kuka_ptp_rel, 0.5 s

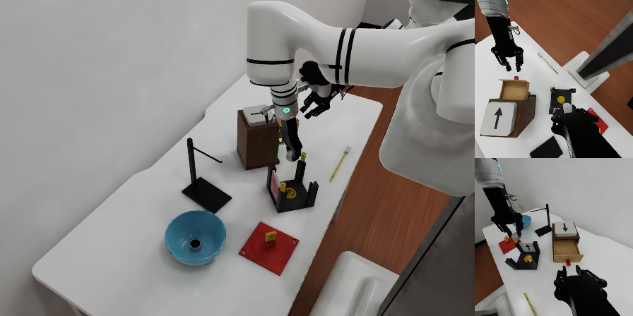R joints 14 63 28 94 -3 7 -121, 331 -207 158, 49 52 -70, 73 -68 0, 31. L joints -79 -90 152 75 -99 -63 67, 280 15 182, -13 -20 -97, -76 64 -3, 29. Camera 53 686 799, 37 -63 -68, -85 -52 1

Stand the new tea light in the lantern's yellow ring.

R: PTP_REL {A1 -0.10, A2 0.06, A3 0.03, A4 -0.20, A5 -0.03, A6 0.25, A7 0.01}
R: GRIP(30.2)
L: PTP_REL {A1 -2.92, A2 -19.43, A3 10.23, A4 -13.87, A5 12.78, A6 4.18, A7 -9.40}
L: GRIP(18.9)
